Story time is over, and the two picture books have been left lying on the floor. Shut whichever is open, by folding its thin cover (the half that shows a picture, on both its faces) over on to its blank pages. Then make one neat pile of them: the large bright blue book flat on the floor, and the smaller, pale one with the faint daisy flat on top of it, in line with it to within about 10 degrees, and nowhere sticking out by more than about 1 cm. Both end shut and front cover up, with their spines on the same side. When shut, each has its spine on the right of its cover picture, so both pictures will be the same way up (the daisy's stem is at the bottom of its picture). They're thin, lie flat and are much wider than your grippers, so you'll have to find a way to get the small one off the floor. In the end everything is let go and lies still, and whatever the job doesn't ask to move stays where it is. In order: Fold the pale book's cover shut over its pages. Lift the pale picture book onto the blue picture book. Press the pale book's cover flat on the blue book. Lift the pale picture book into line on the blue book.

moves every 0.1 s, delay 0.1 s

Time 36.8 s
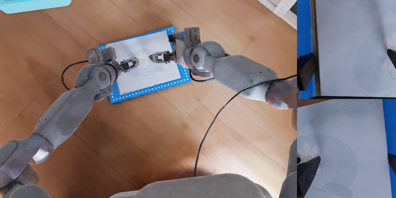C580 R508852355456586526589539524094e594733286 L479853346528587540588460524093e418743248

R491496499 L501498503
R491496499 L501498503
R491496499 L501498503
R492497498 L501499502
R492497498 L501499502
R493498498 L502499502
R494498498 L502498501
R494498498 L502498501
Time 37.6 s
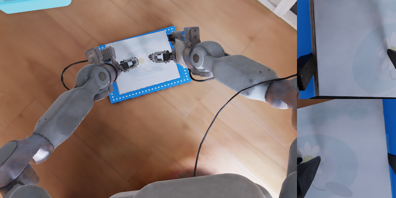C580 R507852356455586526589539524094e594732286 L478853347528587540588460525093e418743248

R494498498 L502498501
R494498498 L502498501
R494498498 L503498501
R495498498 L503498501
R495498498 L503498501
R495498498 L503498501
R495498498 L503498501
R495498498 L503498501
R496499499 L501499501
R498500499 L499499500
R499501499 L497500500
R502502500 L496500499
R504502501 L496500499
R506503501 L494500498
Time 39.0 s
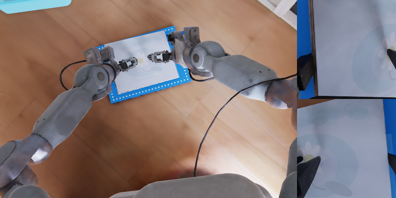C580 R507852355453585525588541524094e594733286 L477852347529587541588459524093e417743247

R508503502 L493501498
R510503502 L492501498
R514504503 L491502498
R517504504 L489502497
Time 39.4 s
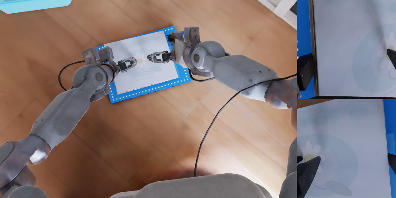C580 R506851355452584525587542525094e594732286 L477852346529586541588459524092e416743247

R520503506 L488504497498500507500
R522503506 L487507497497499513500
R527495505 L493506499497500515500
R531488503e523486500 L493507499496500516500
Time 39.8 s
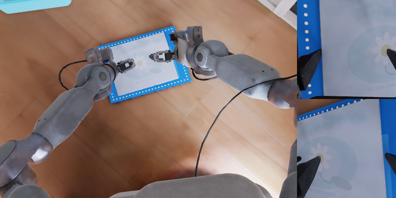C580 R510851355452584524587542525094e598730286 L474854345517591538593472525092e419743249

R530479500e530482498 L492506500496500514500
R527473496 L492506501497500512500
R522478495 L490507500498499510500
R520476496 L492506499498499507500
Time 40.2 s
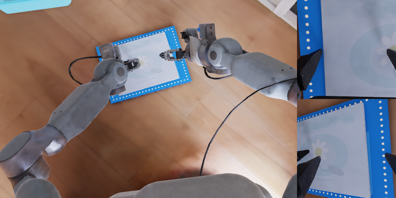C580 R519841354453585525588542524094e608724285 L475855345503594533596488526092e425744254

R522473495 L490505499499499506500
R522476498 L489503500499499505500
R515489500 L491503499499499505500
R509498501 L491503500499500506500
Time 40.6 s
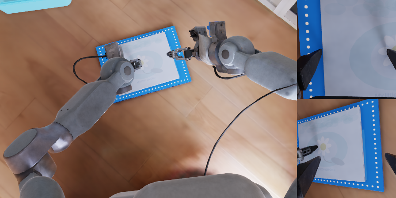C580 R523832352452584525587542525094e616720283 L474856345498595532596493526092e428745256

R510502502 L492504500499500505500e504496509
R511503503 L491504500499499505500e503496509
R511503504e501494504 L489503500499499504500
R511503504e501494504 L490503498499499503500
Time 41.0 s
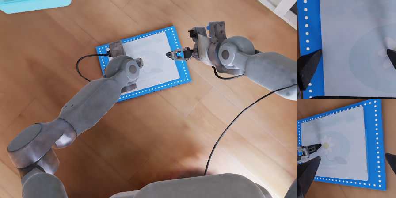C580 R523832352453585525587542525094e616719283 L475856346495595532597497526092e428744258

R509502503 L488495497500499499500
R506502502 L487486497501499495500
R503502501 L487476494502500491500
R502501501 L490469489503500489500
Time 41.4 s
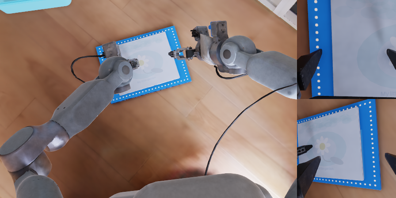C580 R525833353454585525588541524094e617718283 L471851344501594533596490526092e422742254

L489470486503500489500
L494480491502500493500
Re499495505 L494483493502500495500
Re499494505 L494484492502500494500
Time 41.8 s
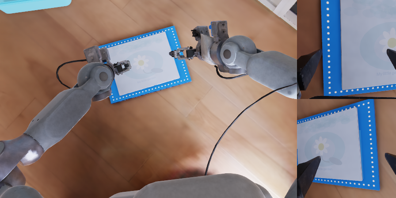C580 R525833353454585525588541524094e616718284 L469842340513592536594477525092e409738246

L489486492502500495500
L492488494501500496500
L494490495501499497500
L494492497
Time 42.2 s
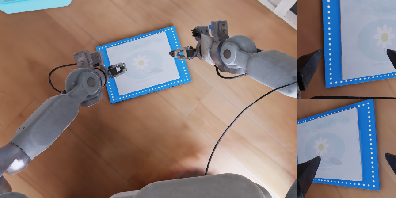C580 R525833353454585525588540524094e616717284 L466837337519590538592470525092e403735241

L495494497500500498500
L495494498
L491494498501499499500
L494494497501499498500
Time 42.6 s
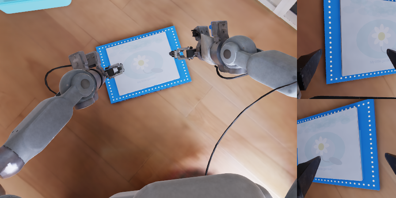C580 R525833353454585525588540524094e616716285 L466834336522589539591467524092e401733239

L494496497
Re499496504 L496498500
Re499496504 L497500500
L496500501
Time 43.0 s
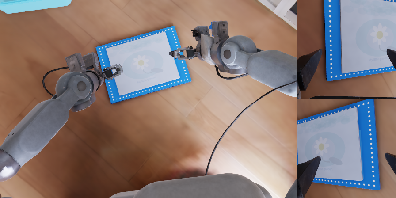C580 R525833353454585525588540524094e616716285 L465833335523589539591465525092e399732237

L496500501
L496500501
L497500500
L498500500
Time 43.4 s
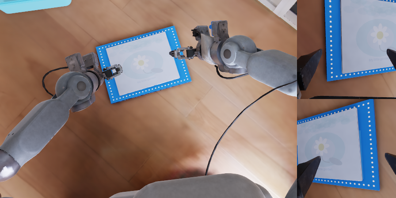C580 R525833353454585525588540524094e616716285 L465833335523589539591466525092e399732237

hold
hold
hold
hold
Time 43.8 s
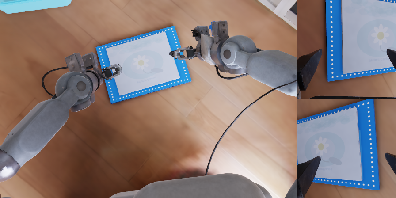C580 R525833353454585525588540524094e616716286 L464833335523589539591466525092e399732237

hold
hold
hold
hold
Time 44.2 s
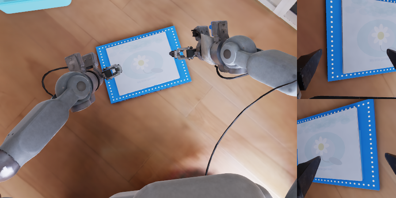C580 R525833353454585525588540524094e616716286 L464833335523589539591466525092e399732237

hold
hold
hold
hold
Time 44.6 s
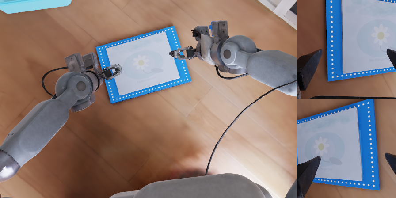C580 R525833353454585525588540524094e616716286 L464833335523589539591466525092e399732237

done
